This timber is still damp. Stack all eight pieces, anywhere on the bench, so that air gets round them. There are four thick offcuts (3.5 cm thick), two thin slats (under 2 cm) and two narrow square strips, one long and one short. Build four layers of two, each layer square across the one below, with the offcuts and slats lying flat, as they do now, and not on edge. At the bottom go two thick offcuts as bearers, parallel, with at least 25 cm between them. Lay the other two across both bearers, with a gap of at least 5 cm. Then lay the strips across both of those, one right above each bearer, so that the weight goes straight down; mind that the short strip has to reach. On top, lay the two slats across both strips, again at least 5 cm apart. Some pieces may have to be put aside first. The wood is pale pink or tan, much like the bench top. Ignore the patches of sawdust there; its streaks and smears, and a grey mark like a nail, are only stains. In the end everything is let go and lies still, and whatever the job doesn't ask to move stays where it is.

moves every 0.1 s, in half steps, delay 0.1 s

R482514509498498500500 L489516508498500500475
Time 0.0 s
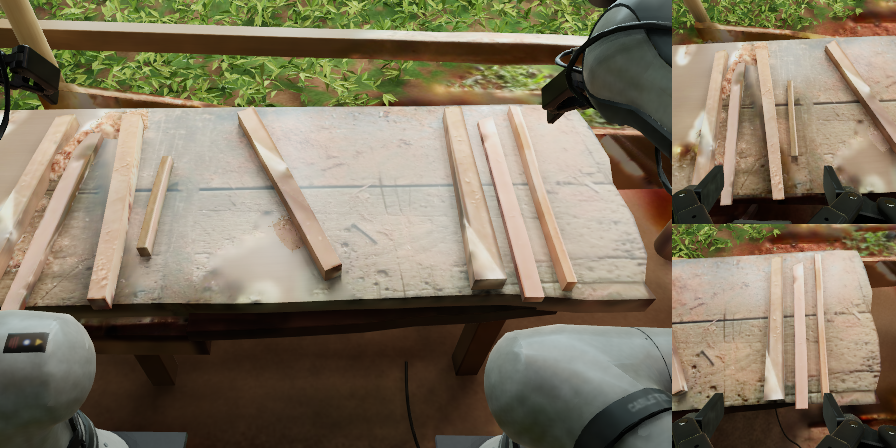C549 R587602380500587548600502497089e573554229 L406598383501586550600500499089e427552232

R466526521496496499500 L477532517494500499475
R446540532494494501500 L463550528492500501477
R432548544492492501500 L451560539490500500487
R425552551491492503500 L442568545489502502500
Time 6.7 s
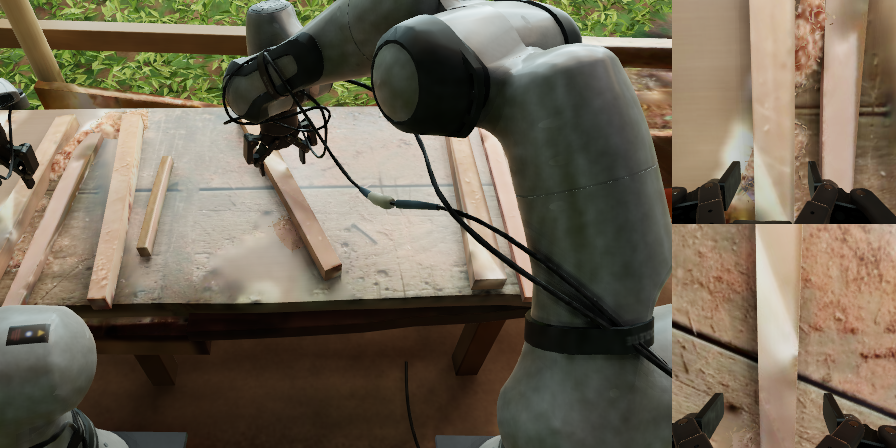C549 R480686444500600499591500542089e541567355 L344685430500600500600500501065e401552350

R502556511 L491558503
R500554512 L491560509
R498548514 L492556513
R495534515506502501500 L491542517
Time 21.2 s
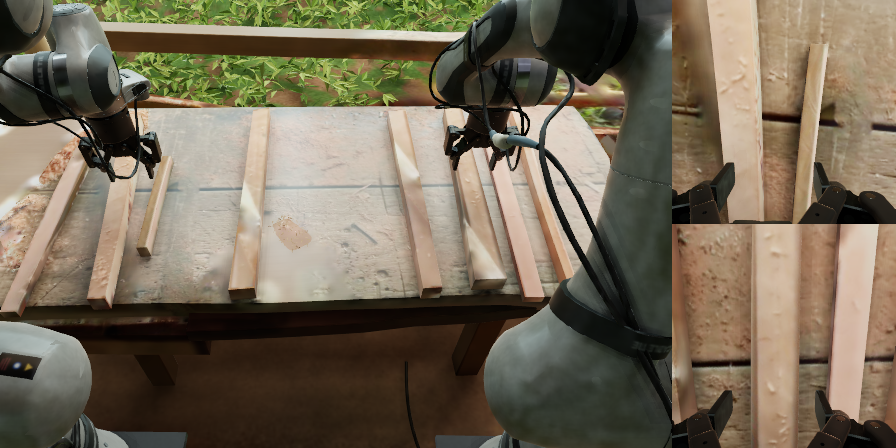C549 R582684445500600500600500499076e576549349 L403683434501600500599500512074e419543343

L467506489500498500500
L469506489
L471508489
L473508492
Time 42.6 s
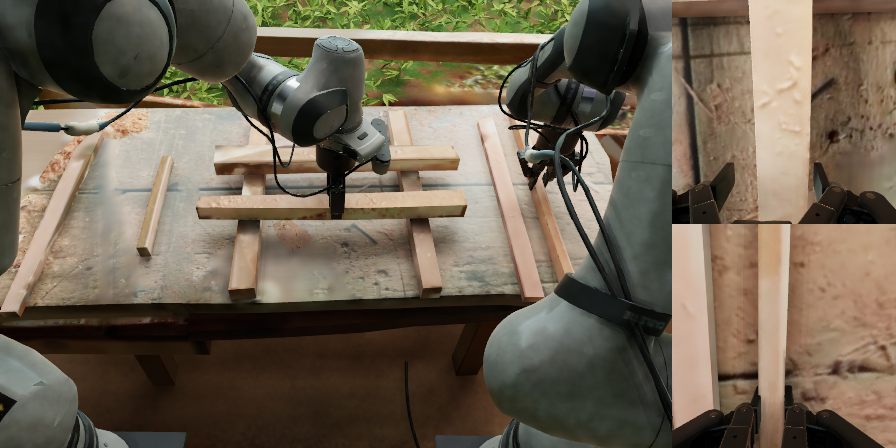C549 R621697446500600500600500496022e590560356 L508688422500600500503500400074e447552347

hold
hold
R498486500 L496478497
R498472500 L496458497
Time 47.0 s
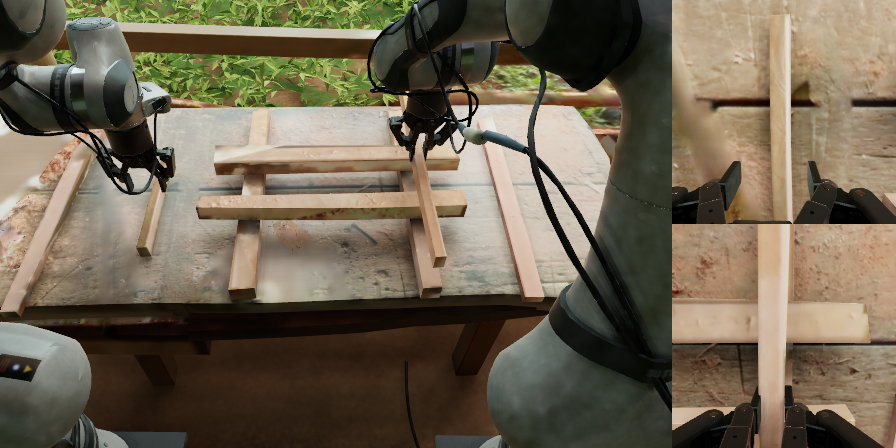C549 R550672441500600500600500503022e565542340 L411687429498600499600502503064e421542342

R499504504 L505508505501496496500
R499504504 L505504505503496496500
R499504504 L505504505503496494500
R499504504 L506504503503496494500
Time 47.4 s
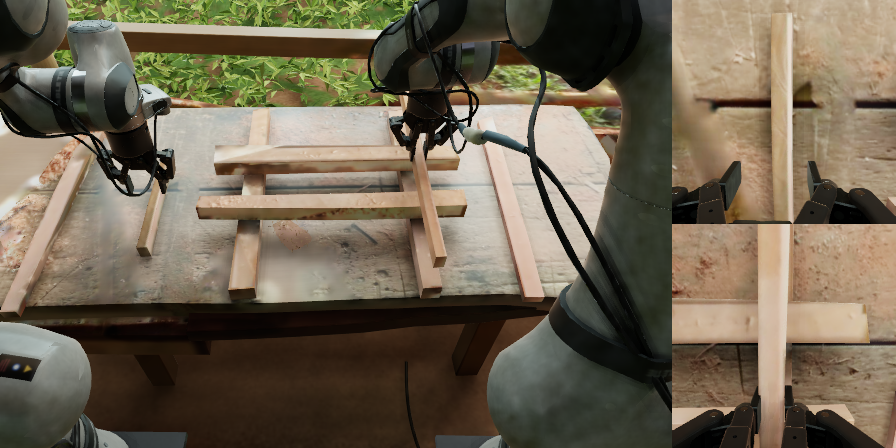C549 R550672441500600500600500503022e565542340 L411687430498600499600502504064e421542343

R499504504 L506504501
R499502504 L504502499
R499502504
R499502504
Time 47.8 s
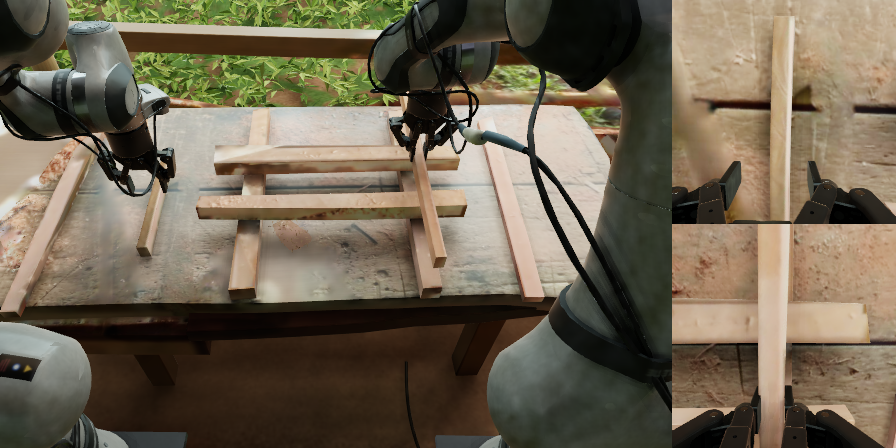C549 R550672441500600500600500503022e565542341 L411688430500600500600500507064e421543343

R499500504
R499500504
R499498504
R499498504
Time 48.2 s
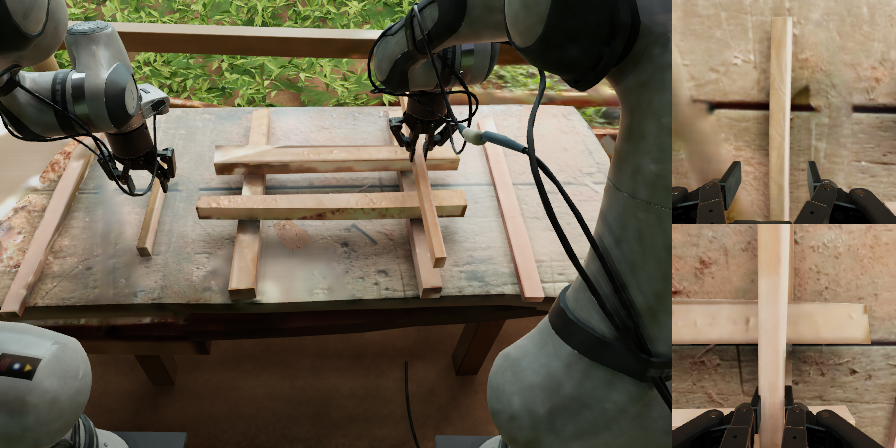C549 R550672441500600500600500503022e565542341 L412688430500600500600500506064e421543343

hold
hold
hold
hold
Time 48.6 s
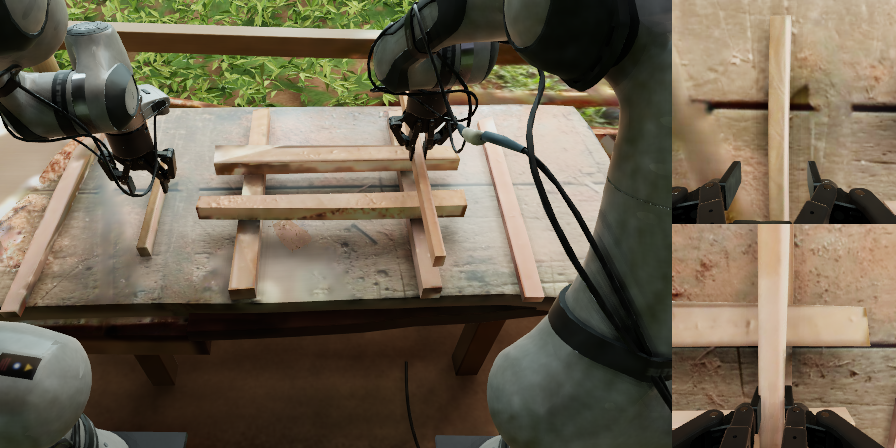C549 R550672441500600500600500503022e565543341 L412688430500600500600500505064e421543344

hold
R500510498 L500510502
R500518498 L499522504500502500500
R500528498 L499534504
R500534500 L499546506
R500532502 L499546506
R499528504 L499544508
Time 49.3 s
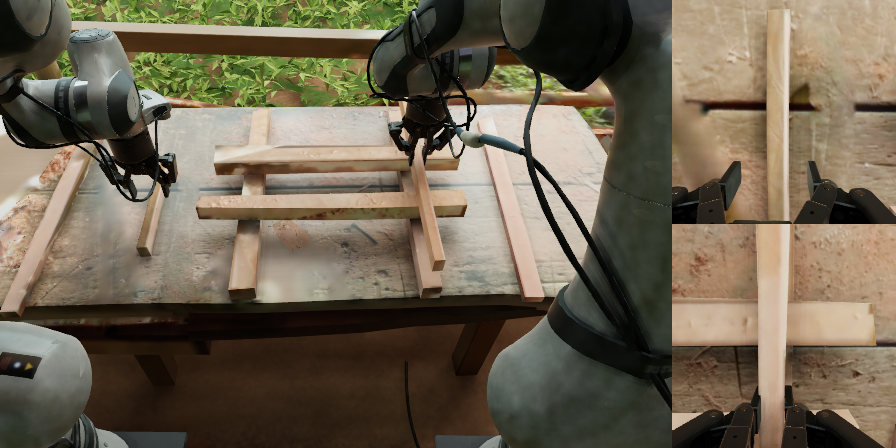C549 R550676441500600499600500503022e565544343 L412691430501600501600499505064e421544345

R499520504 L498534510
R499514504 L498526512
R499508504 L498518512
R499504504 L500514514
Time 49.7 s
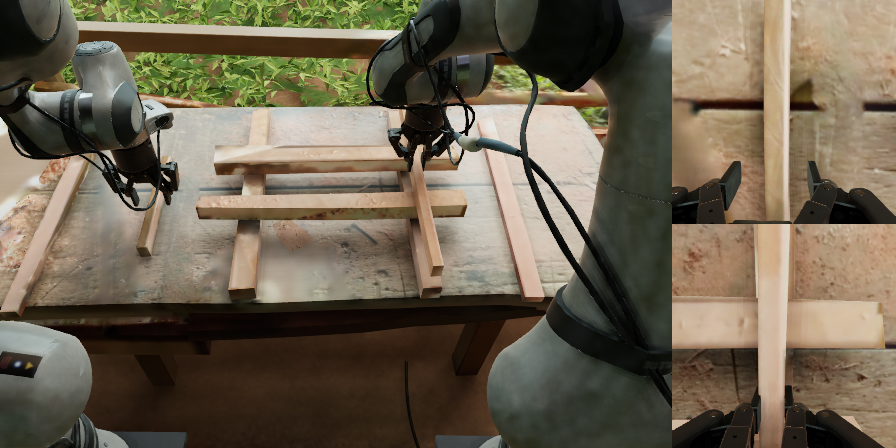C549 R550679441500600499600500503022e565545344 L412696429501600500600499505064e421546347

R499502504 L500510514
R499504504 L500510514
R499502504500498500535 L500508514498500502460
R500502502500498500535 L500508514498500502460
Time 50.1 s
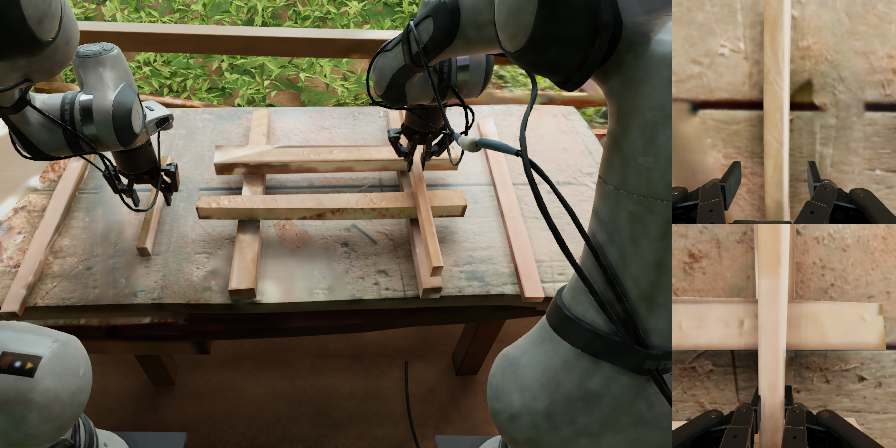C549 R550679441500600500600500503023e565545344 L412696429500600501600499505061e421547348

R500502502500498500535 L500508512498500502460
R500504500500500500527 L499506506498500500460
R500504498500500500518 L500504500498500500460
R500504498500500500509 L500500498498500500468
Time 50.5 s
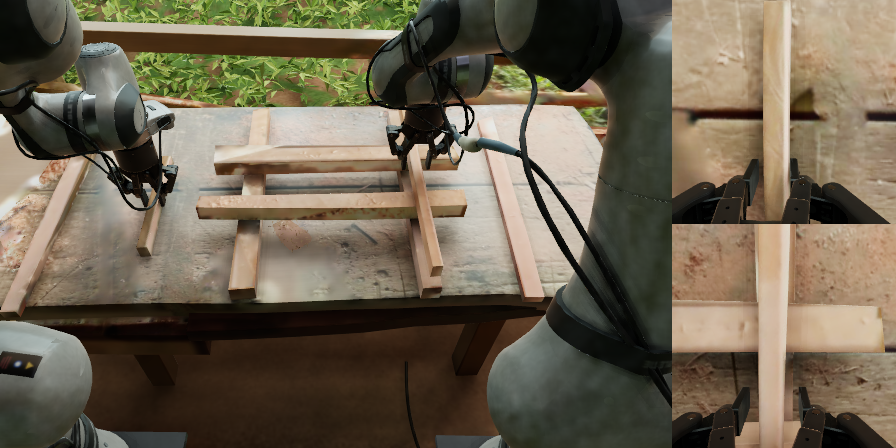C549 R550679442500600500600500503057e565545344 L412698431500600501600500504023e421548349

R500502498 L501498496498500500478
L501498496498500500480
L501498496498500500480
L501498496498500500480
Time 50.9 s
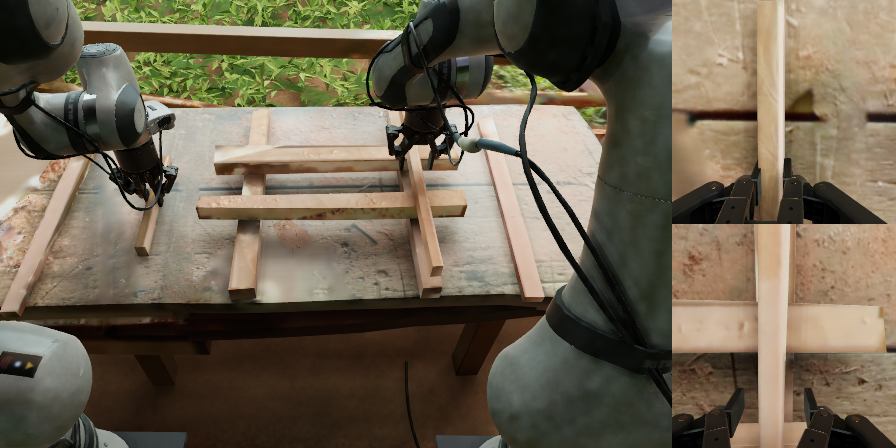C549 R550680441500600500600500503058e565546345 L412697431500600500600500504021e421548349

L501498496
L499498496
L499498496
L499500496
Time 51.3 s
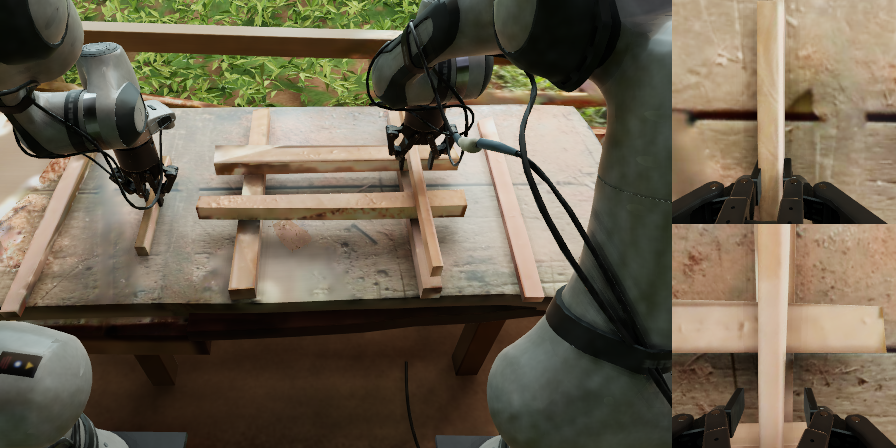C549 R550680441500600500600500503058e565545344 L412697431500600500600500504021e421547349

R500480498 L499482496
R502460498 L499466496
R519438497 L505434497
R536420492 L510406500
R563428486 L526390504
R584444479494504501500 L538386504
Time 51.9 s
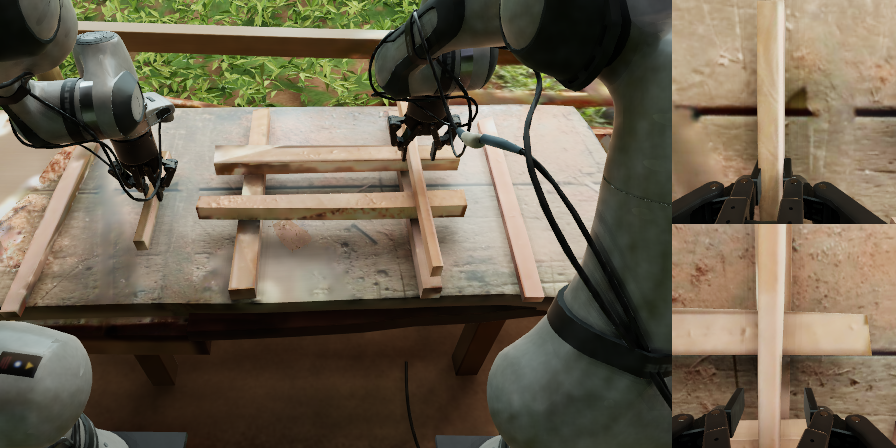C549 R553672444500600503600500503058e566543342 L414689432502600498600498504021e421545345

R569466477494504501500 L530416501
R571486473494504501523 L538432500503498507490
R570498471493502503523 L547444499503496507490
R578506470493502503520 L562452502501496506490
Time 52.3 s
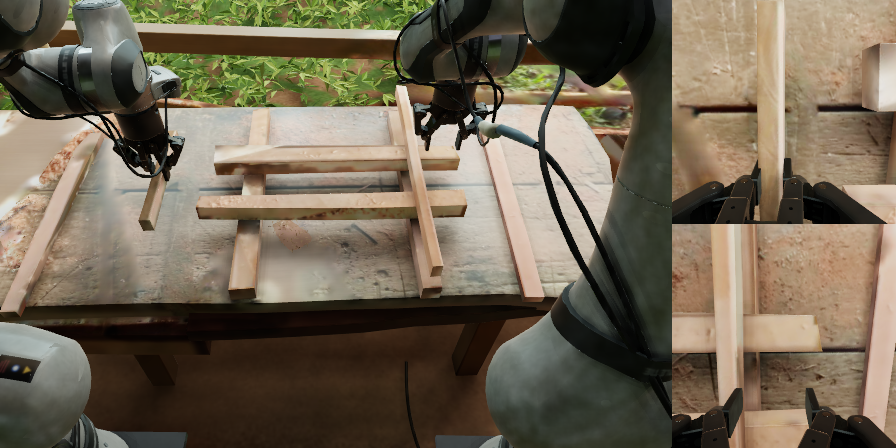C549 R565669444501600502600499502069e570541340 L421678433503600499600497503021e423540339

R586508471493504503511 L574454506501498506490
R589512476495506503500 L579460511503498507490
R586516479497506504500 L583466515503498507490
R582522483497504506500 L585472516503496505490
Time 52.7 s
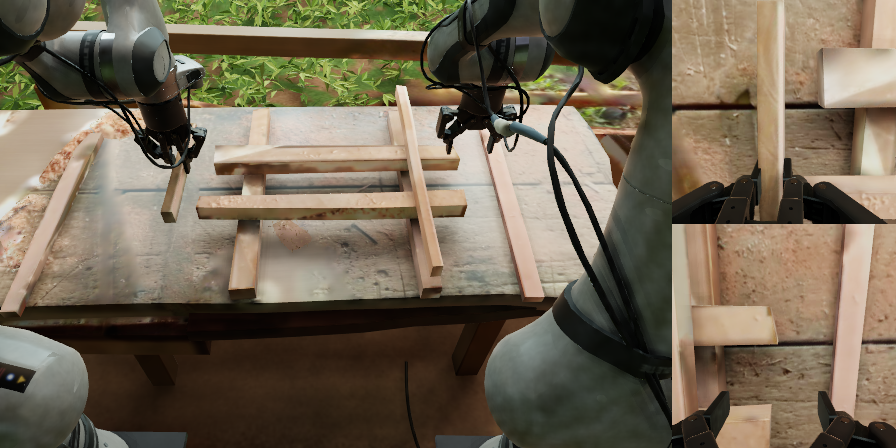C549 R578671442502600501600498501081e573541340 L432674433502600498600498502021e426539337

R577530486499504506500 L585476516503496505490
R574540492499504506500 L584480518503496505490
R572546493499506506500 L582484519503496507490
R547536495501504506500 L556490519503496507490
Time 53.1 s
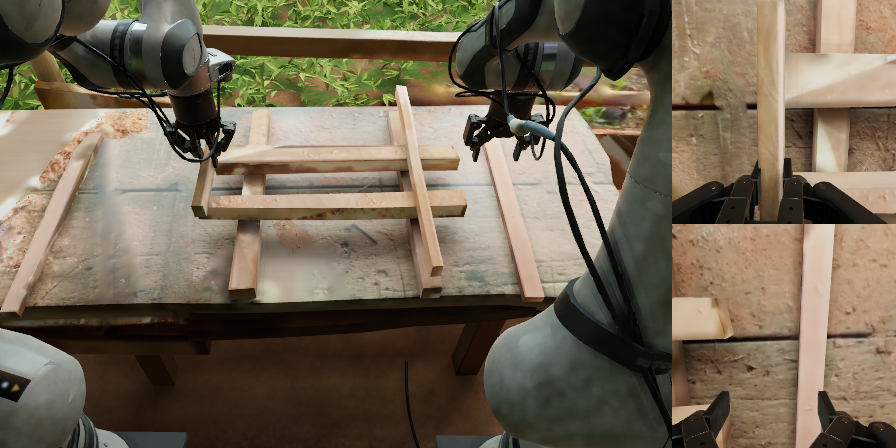C549 R591674440502600500600498499081e577542341 L447671434503600498600497502021e429539337

R538538500501504506500 L549496522503498507490
R530536503501504506500 L545500523503498507490
R528538504501504504500 L543500523503496505490
R521530505 L535502522503496505490
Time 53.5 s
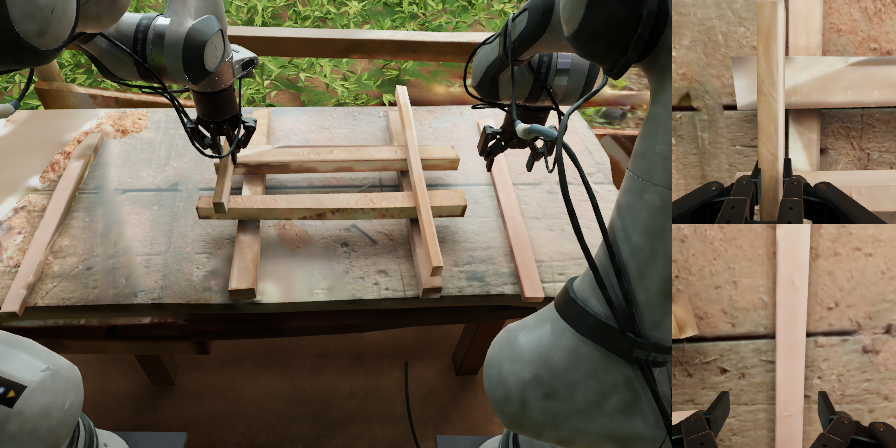C549 R599681438502600499600498498081e579545344 L456670435502600498600498502021e432540338

R515530506 L529504519503496505490
R509528508 L525506518503496507490
R507526509501502506500 L521506518503496507490
R505524509501502506500 L521506518503496505490
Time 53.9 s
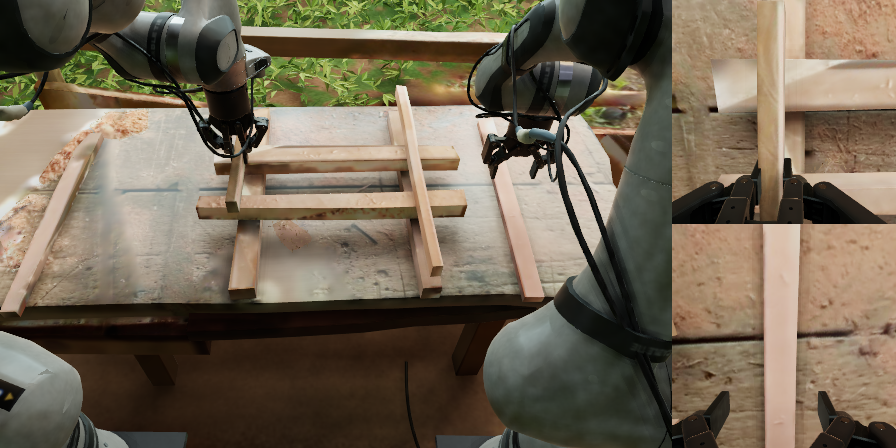C549 R601685438502600499600498498081e581547346 L461671436502600498600498502021e434541339

R505522509501502506500 L519506517503496505490
R505522509 L518506517503496505490
R505520509 L518506517503496505490
R503518509501504504500 L514504516505498505490
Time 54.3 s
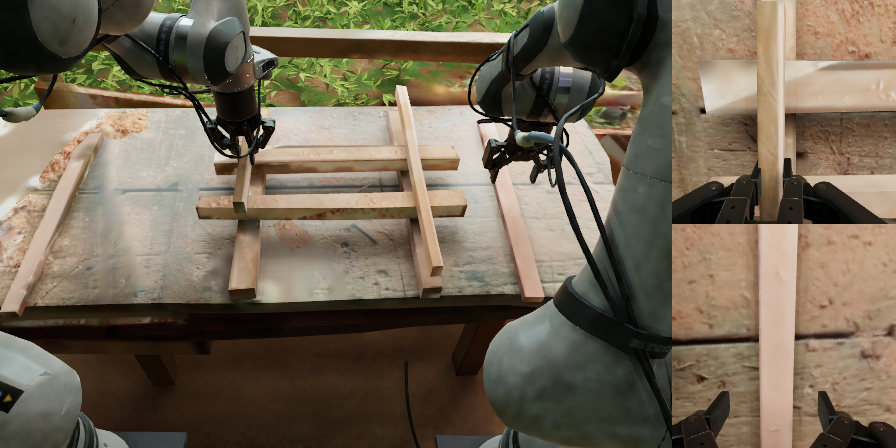C549 R602688438502600499600498498081e581548347 L463671436502600498600498502021e435542340

R501512508501504504500 L510502516505498505490
R499508508501504504500 L506500515505496505490
R499504508501504504500 L502500514505496505490
R499502508501504504500 L500500514505496505490
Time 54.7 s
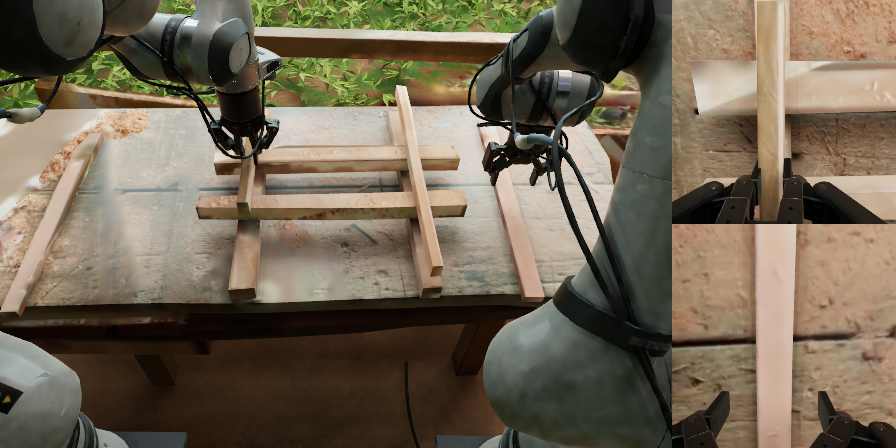C549 R603689438502600499600498498081e581549348 L465672436502600498600498502021e435542340

R499502506 L500500514505496505490
R499502504 L502500512503498505490
L502502511
L503502509
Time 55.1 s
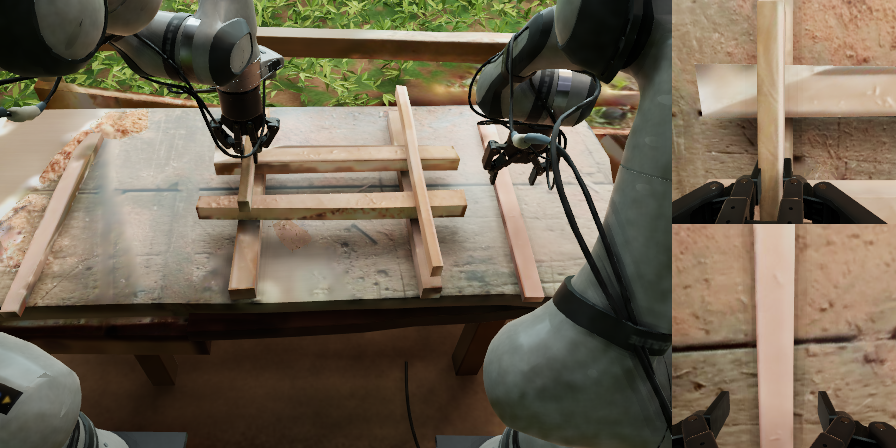C549 R602689439500600500600500496081e581550349 L465672437500600499600500503021e436542340

L501502504
hold
hold
hold
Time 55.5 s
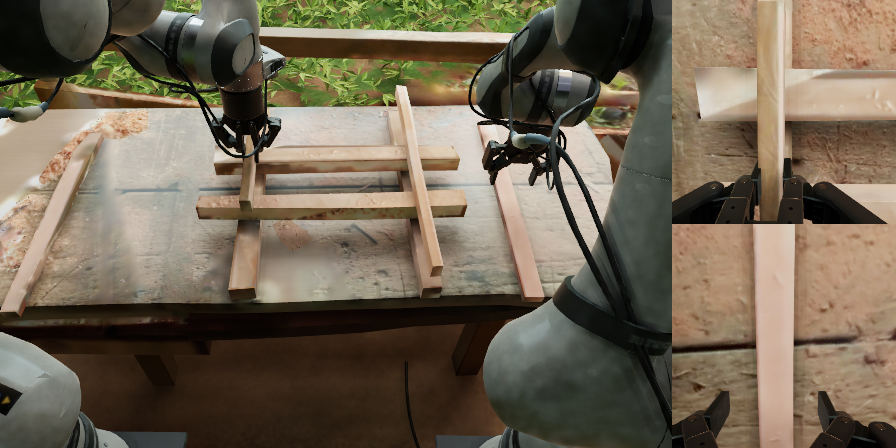C549 R602690439500600500600500496081e582550349 L465672438500600499600500503021e436543341

hold
R500510498 L498508500
R501522496 L498518500
R501534496 L498528500
R500542498 L500536500
R500540500 L500534500
R500536502 L500530500
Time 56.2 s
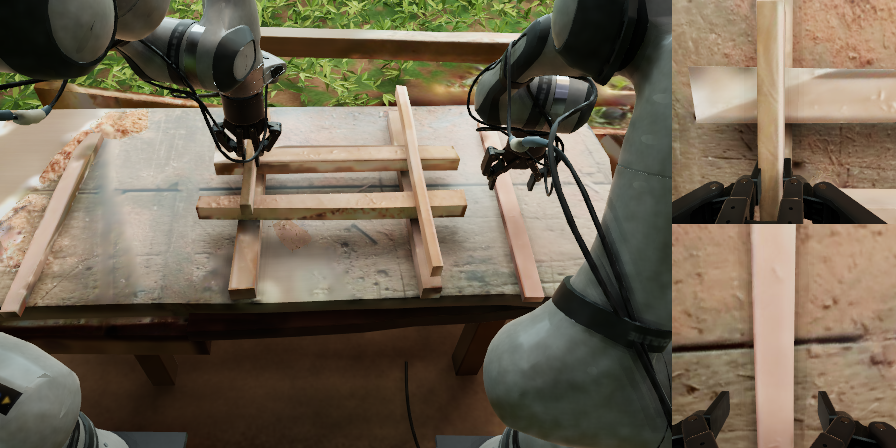C549 R603694438500600499600500497081e582552351 L465675438499600499600501503021e436544342

R499526504 L500522500
R499518506 L500514500
R499510506 L500508500
R499506506 L500506500
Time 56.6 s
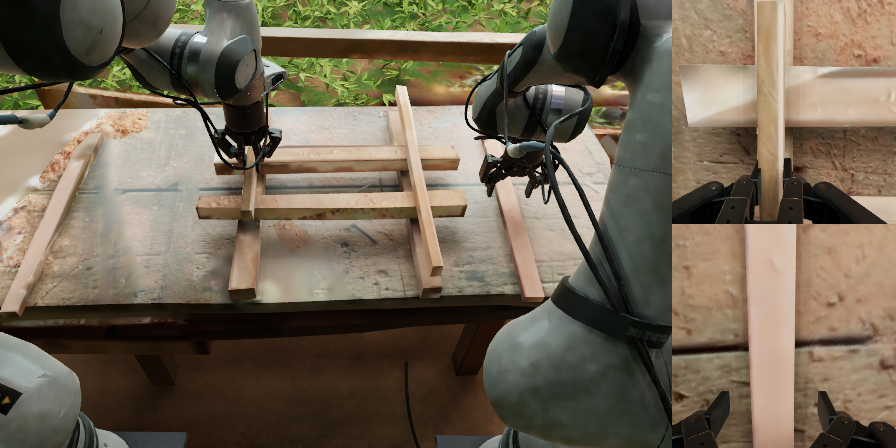C549 R603698438500600499600500497081e582554353 L465679438499600499600501503021e437546344

R499504504
R497504504
R497502504502498500460 L500502500502500498535
R497502504502498500460 L500502500502500498535
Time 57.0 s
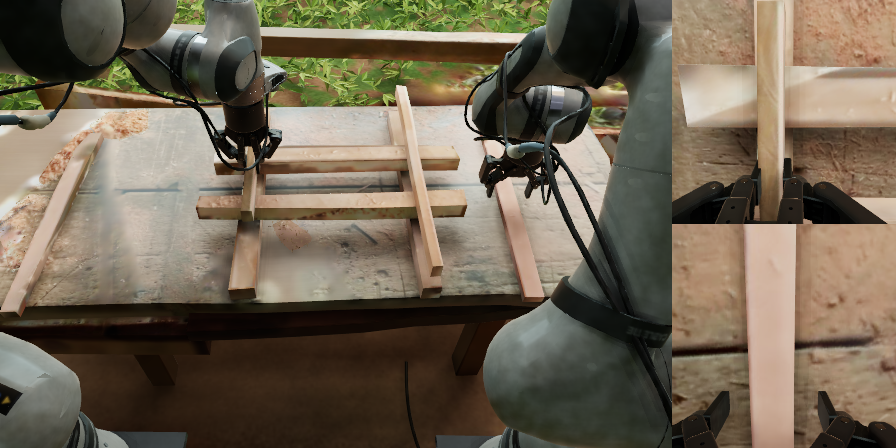C549 R603698438500600499600500497078e582554353 L465679438499600499600501503021e437546344

R497502504502498500460 L500502498500500498534
R497502504502500500460 L499502496500500498525
R498502502502500500460 L499504494500500498516
R498502500500500500460 L499504494500500498508
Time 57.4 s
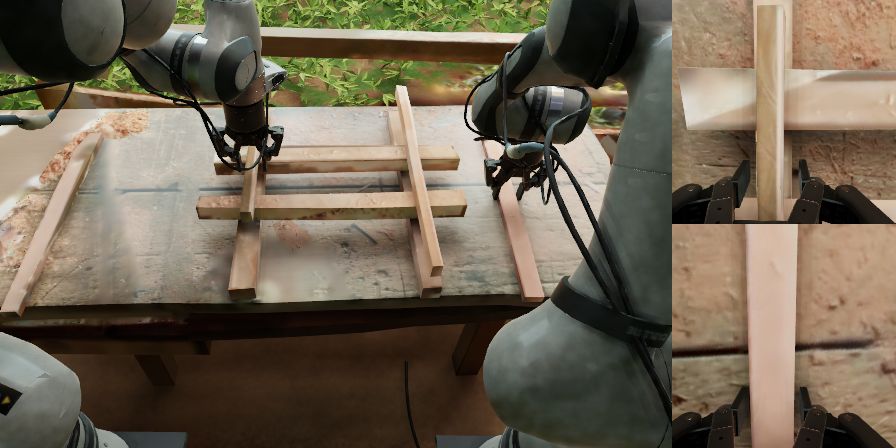C549 R603699439500600500600500497045e582554353 L465679439500600500600500503052e437546344

R500500500500500500460 L499502494
R500500498500500500461
R500500498500500500461
R500500498500500500461 L502496498
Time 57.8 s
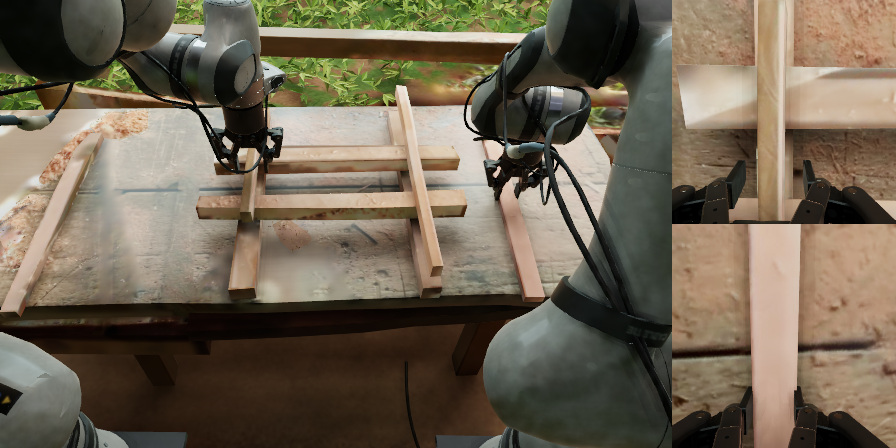C549 R602699439500600500600500497038e582554353 L465680438500600500600500504056e437546344

L502496498
L502496498
L500496498
L500496498
R500484498 L500476498
R500470498 L498454498
R500438498 L481434495
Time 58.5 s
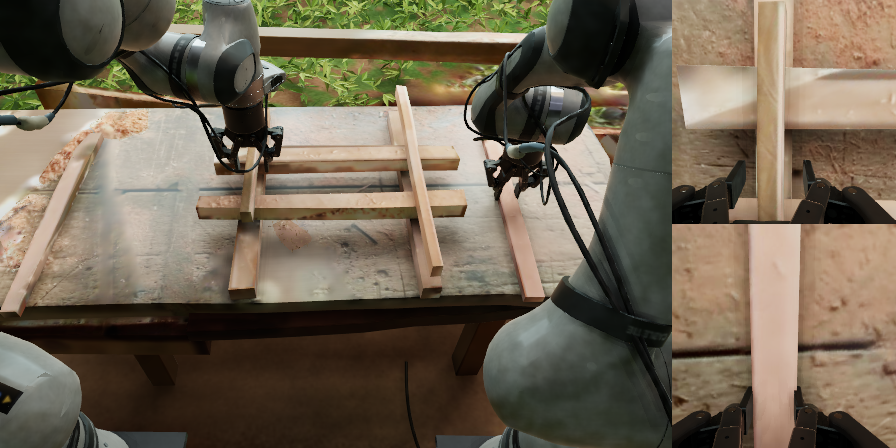C549 R602699439500600500600500497038e582554353 L465679439500600501600500504056e436545344

R500406498 L461422488
R494380497500498500490 L441438478
R487366492498494502490 L429456474493502503500
R484368487496492501490 L429476472493502503500
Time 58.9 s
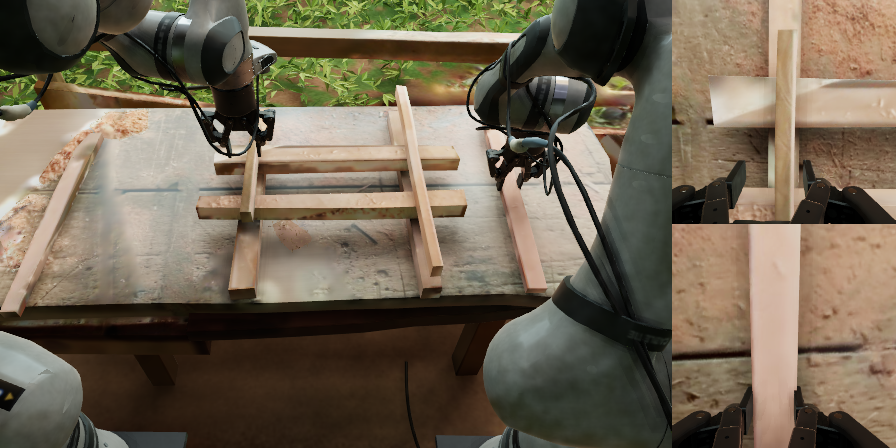C549 R602689441500600502600500498038e582550349 L459669439501600503600499504056e433541339

R468380485496486499490 L422492471493502503526
R454392484494478499490 L414502470493502503526
R437410486494470497490 L405508473496502501523
R427422488495464495490 L403512474496502501514
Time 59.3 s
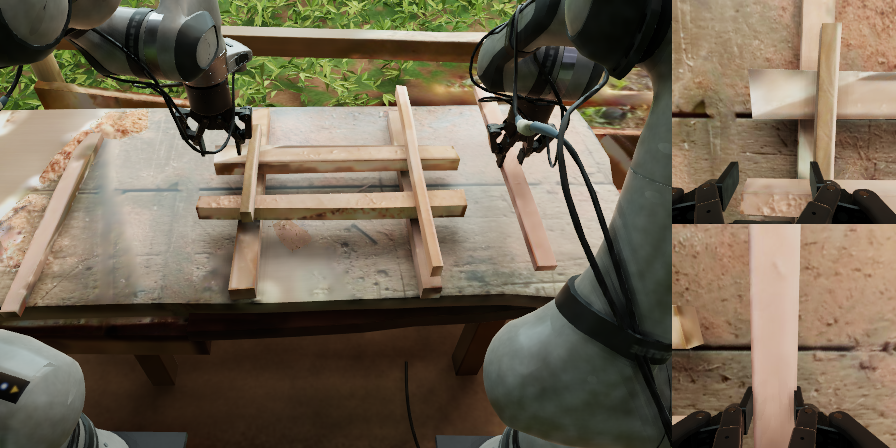C549 R598676443498600502600502505038e580545344 L449668437501600501600499504072e430539337

R418438491495458495490 L404516478498504502505
R416448493495456495490 L406518481
R418458495495454493490 L409520483
R419464499495454493490 L409518483
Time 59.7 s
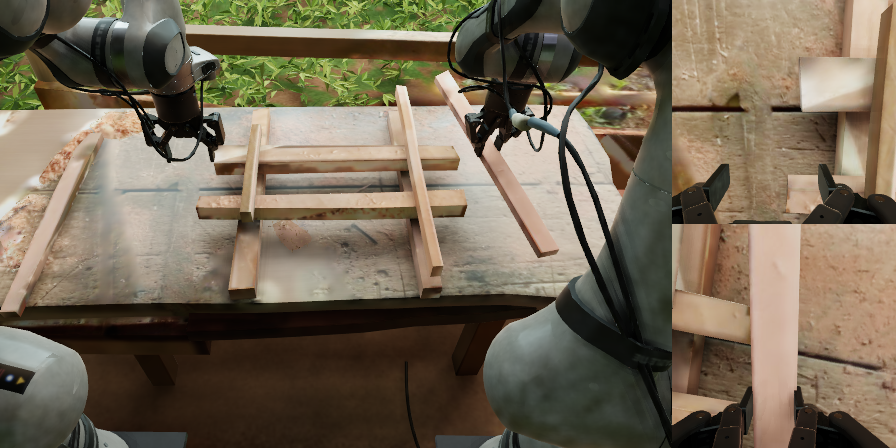C549 R584670444497600502597502525038e577542341 L434671434500600499600500503081e426538336

R421470501495452493490 L409518483
R420472503495452493490 L408518483
R422474506495452493490 L408518483
R423478510497454493490 L409518485
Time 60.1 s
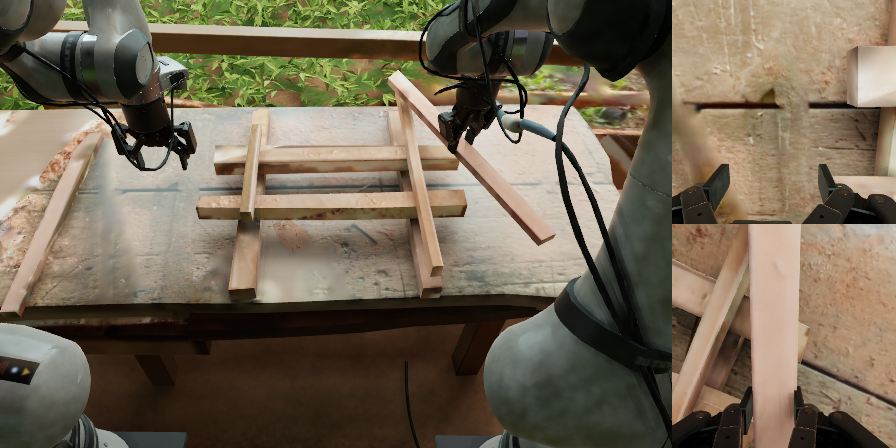C549 R570669445497600502588502547038e574542341 L420675432500600499600500503081e422538337

R423482514497454493490 L409520485
R422484516497454491490 L409520487
R422486516497452491490 L409524489
R420486518497452491490 L408526491500504500500
